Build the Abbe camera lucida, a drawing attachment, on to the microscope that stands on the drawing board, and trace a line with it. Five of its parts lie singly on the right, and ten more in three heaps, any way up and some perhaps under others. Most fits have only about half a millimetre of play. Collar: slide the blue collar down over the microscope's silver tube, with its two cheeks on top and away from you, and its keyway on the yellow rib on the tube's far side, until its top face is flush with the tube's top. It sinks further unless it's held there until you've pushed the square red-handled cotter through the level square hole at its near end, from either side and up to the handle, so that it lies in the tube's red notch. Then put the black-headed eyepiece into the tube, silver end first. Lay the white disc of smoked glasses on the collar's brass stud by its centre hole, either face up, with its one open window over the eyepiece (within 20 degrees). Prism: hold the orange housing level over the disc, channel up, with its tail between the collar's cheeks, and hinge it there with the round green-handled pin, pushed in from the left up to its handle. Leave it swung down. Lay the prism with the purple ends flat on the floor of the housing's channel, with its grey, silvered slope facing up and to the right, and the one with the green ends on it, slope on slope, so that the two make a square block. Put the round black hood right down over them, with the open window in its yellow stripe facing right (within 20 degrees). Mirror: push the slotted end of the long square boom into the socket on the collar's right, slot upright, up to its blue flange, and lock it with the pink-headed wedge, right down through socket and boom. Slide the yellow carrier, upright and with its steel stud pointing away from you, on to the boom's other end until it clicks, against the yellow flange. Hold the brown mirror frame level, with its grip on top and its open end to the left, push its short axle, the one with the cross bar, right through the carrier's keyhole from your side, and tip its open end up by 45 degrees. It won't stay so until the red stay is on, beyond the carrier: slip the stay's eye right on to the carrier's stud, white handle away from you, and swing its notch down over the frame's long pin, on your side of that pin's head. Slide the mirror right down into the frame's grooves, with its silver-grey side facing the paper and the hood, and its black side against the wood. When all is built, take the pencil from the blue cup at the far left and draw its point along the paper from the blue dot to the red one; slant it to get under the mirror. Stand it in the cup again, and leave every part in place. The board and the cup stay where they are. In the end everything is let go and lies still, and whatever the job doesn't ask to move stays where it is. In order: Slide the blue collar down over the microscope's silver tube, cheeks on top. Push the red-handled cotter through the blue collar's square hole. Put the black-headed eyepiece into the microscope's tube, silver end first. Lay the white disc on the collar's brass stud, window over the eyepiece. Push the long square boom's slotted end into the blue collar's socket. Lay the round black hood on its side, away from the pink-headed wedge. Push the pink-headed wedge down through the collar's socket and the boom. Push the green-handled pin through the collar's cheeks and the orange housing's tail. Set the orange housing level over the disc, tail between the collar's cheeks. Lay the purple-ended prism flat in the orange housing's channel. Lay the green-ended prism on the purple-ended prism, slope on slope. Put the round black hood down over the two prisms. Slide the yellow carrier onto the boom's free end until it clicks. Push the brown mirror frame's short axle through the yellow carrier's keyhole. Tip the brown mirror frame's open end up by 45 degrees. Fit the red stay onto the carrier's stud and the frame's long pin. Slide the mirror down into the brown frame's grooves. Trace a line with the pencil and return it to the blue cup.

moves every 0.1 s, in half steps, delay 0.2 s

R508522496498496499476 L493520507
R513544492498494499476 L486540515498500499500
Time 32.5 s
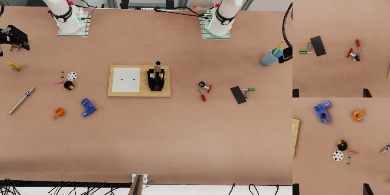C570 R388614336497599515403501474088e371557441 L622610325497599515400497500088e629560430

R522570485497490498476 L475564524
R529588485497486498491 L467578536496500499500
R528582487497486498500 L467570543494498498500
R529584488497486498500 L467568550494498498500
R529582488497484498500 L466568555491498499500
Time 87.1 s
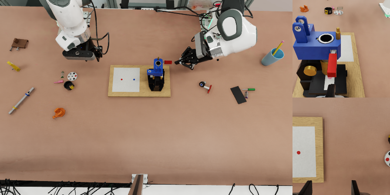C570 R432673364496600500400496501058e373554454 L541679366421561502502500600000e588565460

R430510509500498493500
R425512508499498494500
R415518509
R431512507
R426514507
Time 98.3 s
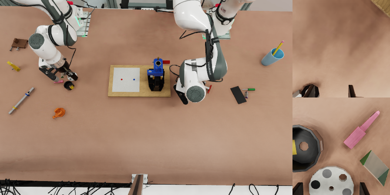C570 R381728368499600501420499560079e377564426 L574712353528582550445470578051e558613428

L550470471486504467500
L550466468485504468500
L547464469486506474500
L545464468486506474500
L545462468485506471500
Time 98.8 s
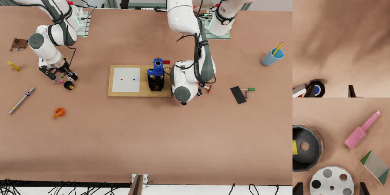C570 R381727368499600501420499560079e377564426 L577717353542578547440485579051e555621430

L543460468486506474500
L539456470489506481500
L534452470491508485500
L533448469492508490500
L531446468494506491500
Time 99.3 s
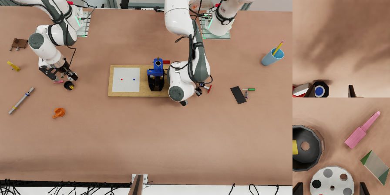C570 R381727368499600500420499560079e377564426 L579719353550575544438495579051e554625432

L530446469494506491500
L523454477496506495500
L514472490
L504488501
L501498506
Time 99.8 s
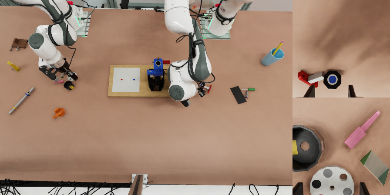C570 R381727368499600501420499561079e377564426 L583714348554574540440501580051e554625432

L502500508
L503500507
L503502507
L503502507
L501502506
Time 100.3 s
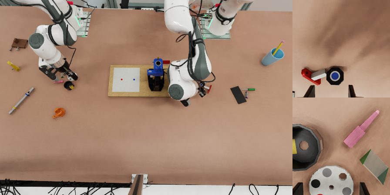C570 R381727368499600501420499561079e377564426 L583712348555574539442501581051e554625433

L499502504
L497500505
L497500505
L496500502
hold
hold
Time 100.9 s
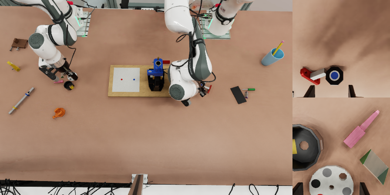C570 R381727368499600501420499561079e377564426 L584713349555573540441500581051e554624433

hold
hold
hold
hold
R500502500500500500460 L506508502
R500502500500500500460 L509514504
